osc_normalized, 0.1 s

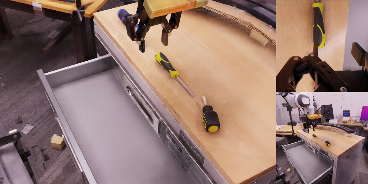R 583 76 67, 2 -1 -100, -99 11 -2, 61. Camera 189 -477 539, 39 62 -68, 85 -53 0

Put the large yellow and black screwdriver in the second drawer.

[0.019, -0.007, -0.003, 0.007, -0.001, 0.004, -0.39]
